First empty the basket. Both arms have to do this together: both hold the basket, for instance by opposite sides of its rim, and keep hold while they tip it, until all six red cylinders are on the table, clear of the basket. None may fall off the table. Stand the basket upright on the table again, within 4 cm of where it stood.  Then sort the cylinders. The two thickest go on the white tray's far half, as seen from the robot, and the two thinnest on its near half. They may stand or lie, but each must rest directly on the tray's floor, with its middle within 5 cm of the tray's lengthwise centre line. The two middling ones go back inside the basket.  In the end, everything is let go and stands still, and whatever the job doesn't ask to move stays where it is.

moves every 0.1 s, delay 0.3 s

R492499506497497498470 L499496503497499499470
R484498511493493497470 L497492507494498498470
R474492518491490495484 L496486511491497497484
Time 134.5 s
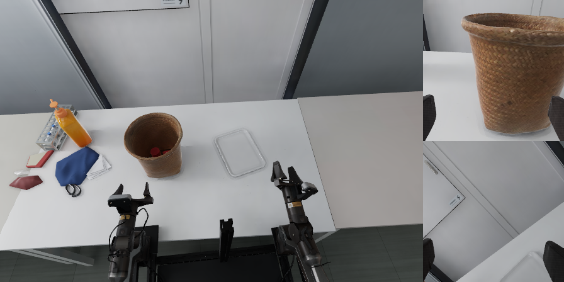C556 R564701354490487599570570516100 L419717344495514599600498506100

R469487523491488493500 L495482514489496496500
R472489521493489494500 L495485513490496496500
R470492521492489493500 L495484515491496496500
R466495522490488493500 L495482517492496495500
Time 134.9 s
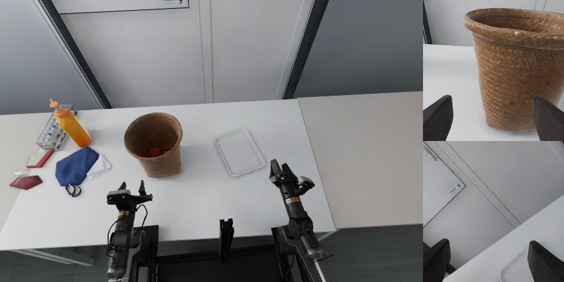C556 R559701358483495598571569516071 L418715346493522597600497508070

R468496521490489493500 L495481516493496495500
R467497521491489493500 L495483516493496495500
R465498522490489493500 L495486516491496495500
R466498521491490493500 L496488515491497495500
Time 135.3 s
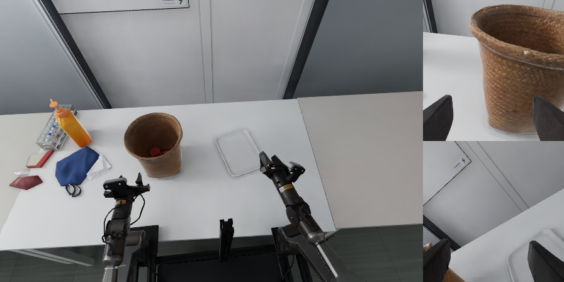C556 R548698364470506595573566519071 L416710351489532594599494513070

R464499521491490493500 L496489515491497495500
R463500521490490493500 L496490516491497496500
R465501520491491493500 L497491515491497497500
R465500520491491493500 L496493515491497496500
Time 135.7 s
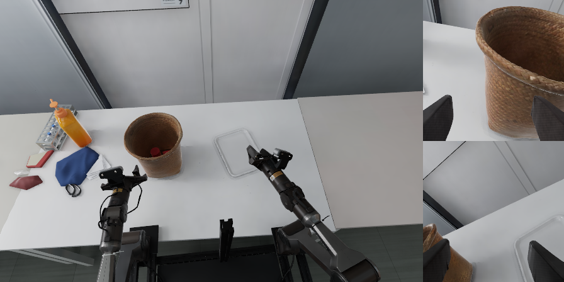C556 R537697371460518590576562521071 L414705356487541590598490518070

R464501520492491493500 L495494516491497496500
R466499518493492493500 L497495515492498497500
R465499518493492493500 L497496514493498497500
R463501518492492493500 L497496512494498498500
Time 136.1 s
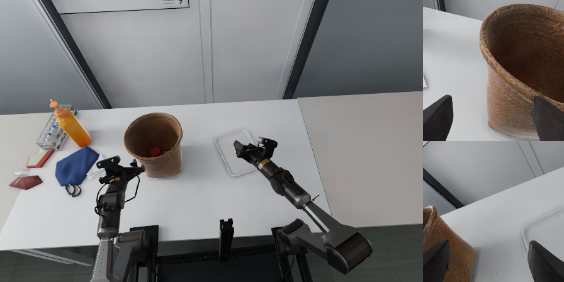C556 R524698378454532583578559521071 L412703361486551585597488523070

R465501517493492493500 L498497511495498498500
R465502516493493493500 L497497511495498498500
R463503516493493492500 L497497511495498498500
R469503513494494494500 L498498509496499498500
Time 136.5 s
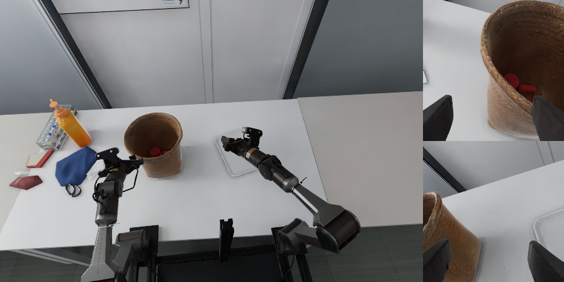C556 R512698383449542575580555524071 L411701365486558580596487526070

R469503513494495493500 L498498509496498498500
R466502514494494493500 L497498510495498498500
R464502515494494493500 L497498511495498498500
R465502514494494493500 L497498511495499498500
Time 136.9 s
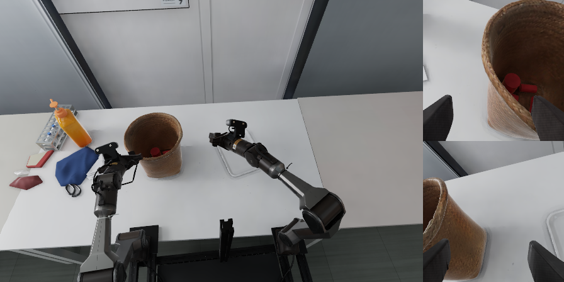C556 R500699388447551568582551526071 L410701368486562577595487528070

R468503512495495493500 L497500510495498498500
R470503511496495493500 L498498509496498498500
R473502510496496494500 L499499508496499498500
R475502510496496495500 L499499508497499498500
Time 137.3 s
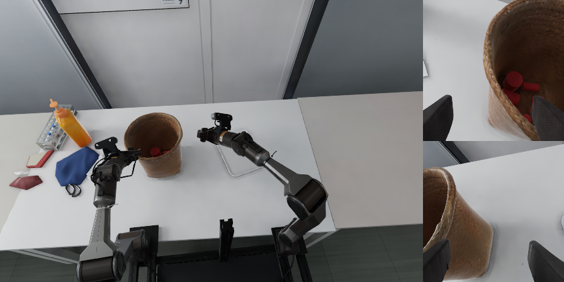C556 R488700393447559561584547527071 L409702371486568572594487531070

R477502508497497495500 L499499508497499498500
R479502507498497495500 L498499508497499498500
R480502506498497496500 L499499507497499498500
R483501506498498496500 L499499507497499498500
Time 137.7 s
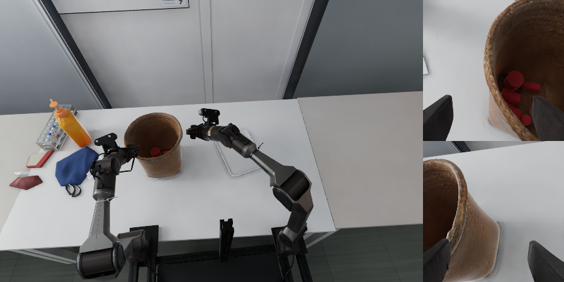C556 R479701396448565556585544529071 L408702373486571569594487532070

R489501504499498497500 L500499505
R491501503499498497500 L500499504
R492500503 L500499504
R492500503 L500499504499499499500
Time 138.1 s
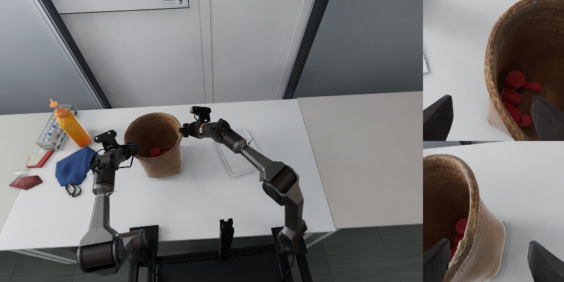C556 R472702398448568552586541531071 L407702375486573567593487534070

R492500502 L500499505
R492500502500498498500 L500498505498499499500
R494499502 L500499504
R495499502 L500499504
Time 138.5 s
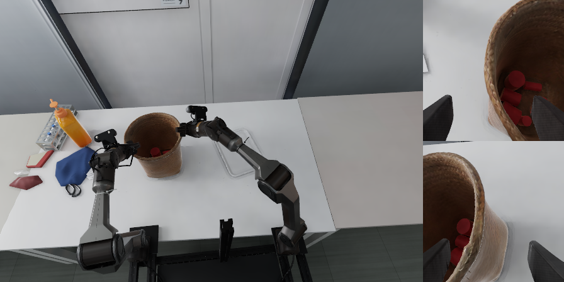C556 R469702399449569551586541531071 L407702376487574566593486534070

R495500501 L500499503
R496500500 L500499503
R498499500 L499498503
L499498502
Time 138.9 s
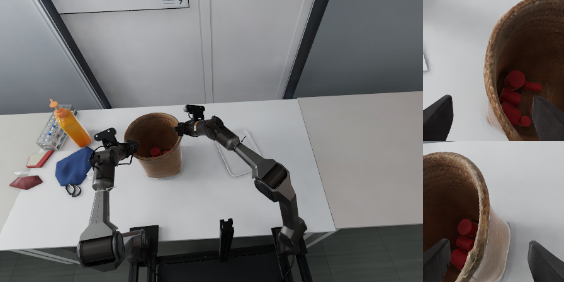C556 R467703400449570550586540532071 L407702376487575565593486535070

R500498500 L500499502
L500499501
hold
hold
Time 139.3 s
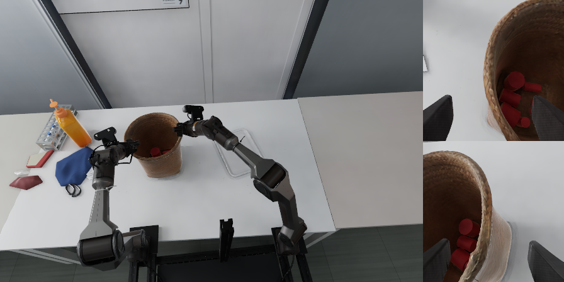C556 R466703400449570550586540532071 L407702377487575565592486535070

hold
hold
hold
hold
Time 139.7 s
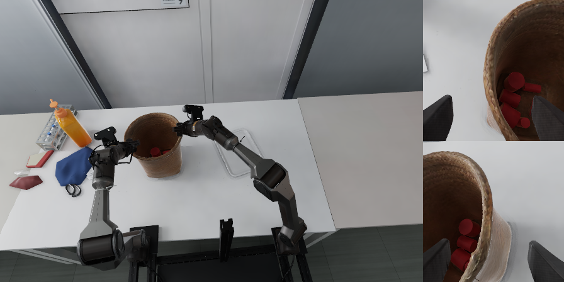C556 R466703400449570550586540532071 L407702377487575564592486536070

R497503503500500499479 L499504504500500499479
R494505506500500499479 L498507508499500500479
R490510510500500499490 L498511514500500500491
R488514513 L497513518
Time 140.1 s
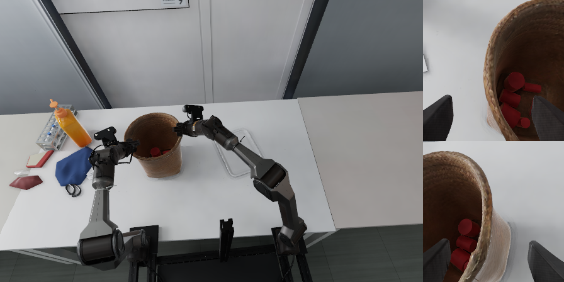C556 R466703400449570550586539532066 L407702377487575564592486536065

R488516514 L497514521
R488517514 L497517521
R493511509 L498513513
R494509508 L499513511
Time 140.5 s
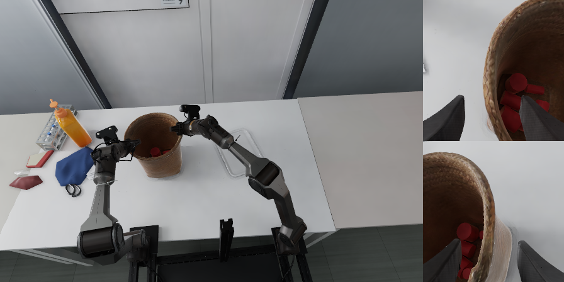C556 R462706403450570550586538533051 L406706381487576563592486536050

R494508508 L499513510
R493508509 L499514511
R495506506 L500511507
R496505505500500502500 L500510505
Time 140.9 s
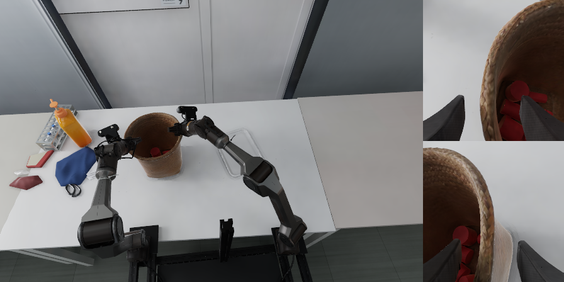C556 R459711406450571550587538533051 L405710386486576564592486536050

R496503505 L500509505
R495503506 L500510506
R494503506 L500510506
R495503506 L500510505
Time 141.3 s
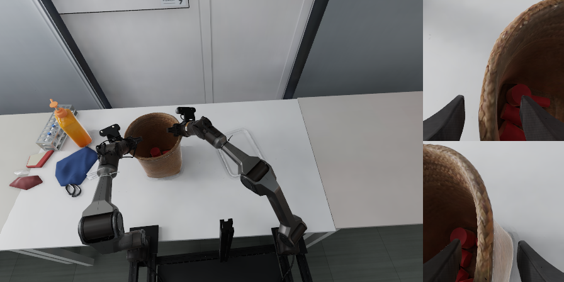C556 R458714408451572549587537533051 L404713388486576564592486536050

R495502505 L500509504
R497500504 L500507503
R498498503 L501505501
R498497502 L501503500
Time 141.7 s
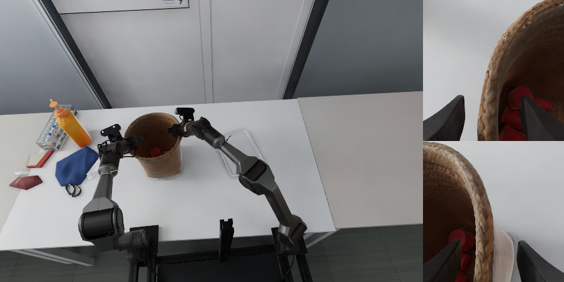C556 R456716409451572549587537533051 L404715390486576564592486536050

R498496502 L501503500
R498496502 L501503500
R499497502 L500503500
R500499501
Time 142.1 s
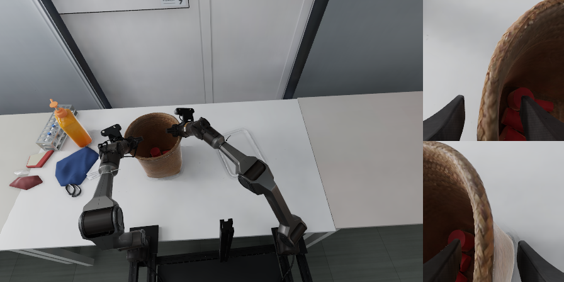C556 R456717409450572549587537533051 L403716391486576564592486536050

hold
hold
R502501500
hold
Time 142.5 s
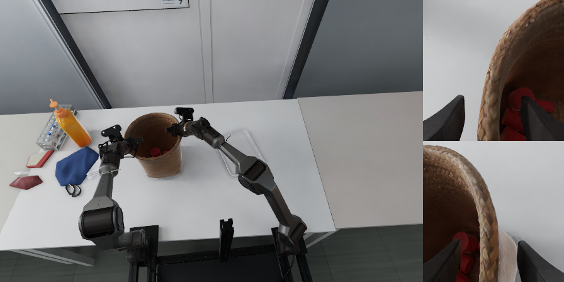C556 R455716409449570550586539533051 L403716391486576564592486536050

hold
R501500500500501500460 L501500499500501500460
R500499500500501500460 L501500499500501500460
R501499500500500500464 L500501499499501500465
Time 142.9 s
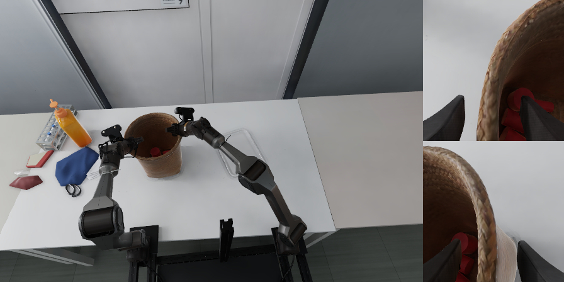C556 R455716410449570550586539533051 L404716391486576564592486536050

R505504502500500498480 L499501498499500501483
R503503501502497496482 L498502498498501502484
R503503500502496495483 L498503499498501502484
R502503500503496495483 L498503499498501502490
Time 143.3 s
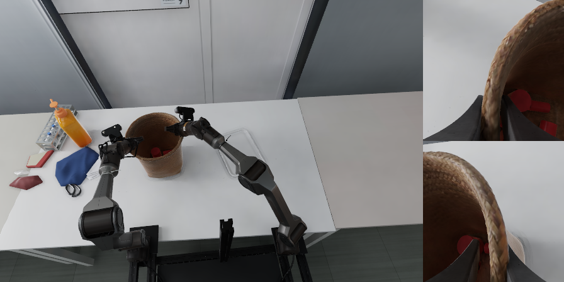C556 R455715409448569550585543529018 L405716391488575565592484536017

R502502500503496495490 L498503498498501502490
R502503500503496495490 L498503498498501503490
R502503500503495495490 L498503499498501503490
R502502500503495495490 L497503499498501502490
R501502500503495495490 L497503499498501502490
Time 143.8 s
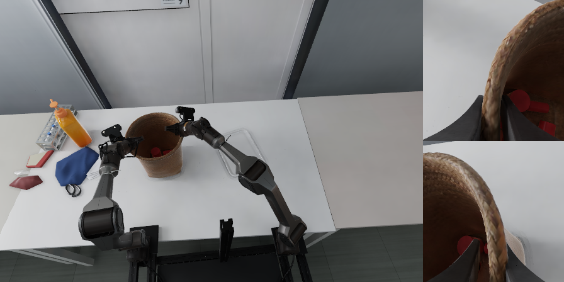C556 R455716410448569550585544527018 L405715391488575565592483536017

R501502500503495495490 L497503499498502503490
R502502500503495495490 L497503499498502503490
R502502500503495495490 L497503499498502502490
R507493500506496497490 L503493500502502502490
R513483501509496498490 L509483501505502501490
R524477504514497501490 L520478505512504499490
R532472507519497503490 L528475510518505498490
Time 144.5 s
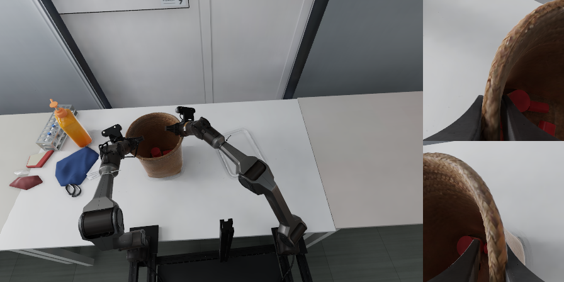C556 R455716410448569550586544527017 L405715391488575565592483536017

R524474507518496501490 L521479510515505501490
R525473509521497501490 L522480512517506501490
R529473508523497501487 L525482514519507501490
R535472509526498501488 L531481516523508500490
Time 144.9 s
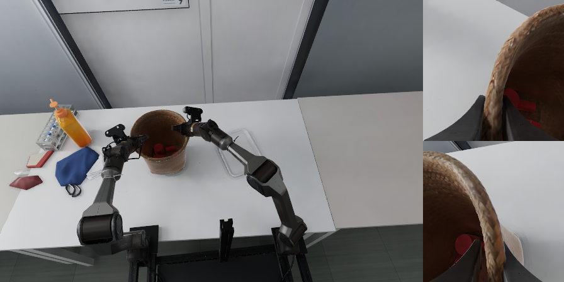C556 R463714410447564555584547527014 L413711393493568573590473534015

R538473511527499500488 L534483518524508499490
R538476511527500501490 L535487520523509499490
R539480510527502501490 L535488522524510500490
R527481507521501500490 L523489517518508502490
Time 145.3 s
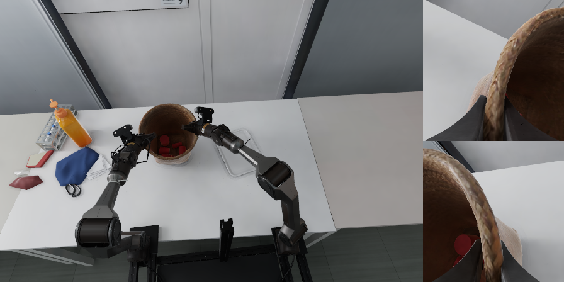C556 R473711413445551566582547532012 L423708397500552585591464522014

R527485506520501500490 L522492518517508503490
R531488506520502501490 L525494521518508504490
R528487505519502500490 L523493520517508505490
R528491505520503499490 L523497521518507505490
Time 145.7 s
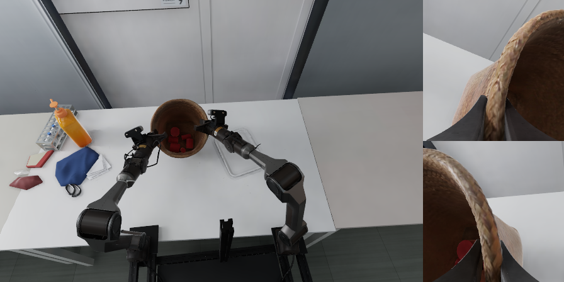C556 R485710417446535577582545537012 L434708403510534593590457506014

R528494504520503498490 L523499520517506505490
R527495504520503498490 L522499520517506505490
R516493502515501497490 L512497514513504506490
R512493502514501497490 L509496513511503505490
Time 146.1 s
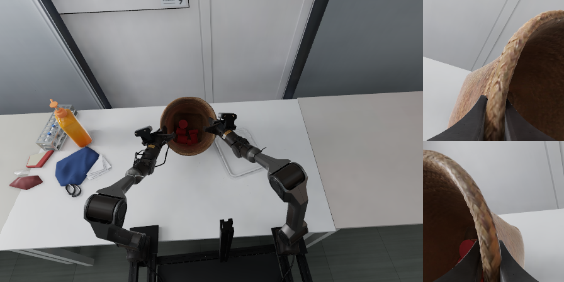C556 R495710420450521584582544538012 L444709409518520596590458492013

R512494502513501497490 L508496513510502505490
R512494502513501497490 L509495514510502506490
R511493502512501497490 L507495513509501505490
R508493501511500497490 L505495511508501505490
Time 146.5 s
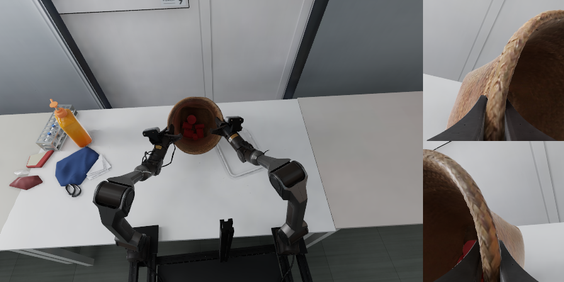C556 R502712422454511588583540539011 L451711413523509597590460482013

R506492501510500496490 L504495510507501505490
R505492500509500496490 L503495510507500505490
R505492500509500496490 L502495509507500505490
R505492500510500497490 L503494509507500505490
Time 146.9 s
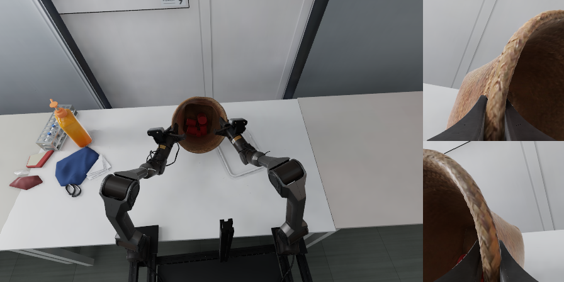C556 R507713423456505590584539538011 L455713416526503596590462477013

R503492500509499497490 L500493508506500505490
R500491499508499497490 L498493507505500505490
R499490499507499496490 L496493506504499505490
R498490499506499496490 L495492506504499505490
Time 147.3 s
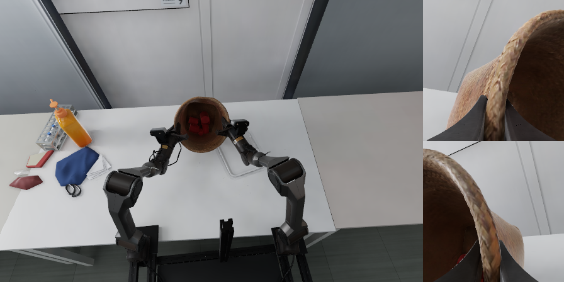C556 R509714424458502591585537538011 L457713417528500596589463474013

R498490499506499496490 L495492506504499505490
R498490499506498496490 L495492506504499505490
R498490498506498496490 L495493505504499504490
R497490498506498496490 L494493505504498504490
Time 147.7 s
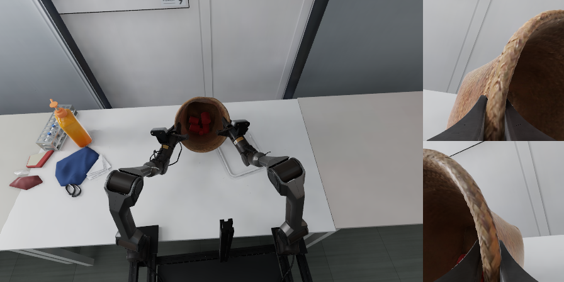C556 R510714424458501591585537538011 L458714417528499596589463474013

R497490498506498496490 L494492504504498504490
R497490498506498497490 L494492504504498504490
R497490498506498497490 L494492504504499505490
R497494495503498493509 L495497501500499508509
R497498491500498490500 L495501497497499511500
R497506485495497485500 L495508491492500515500
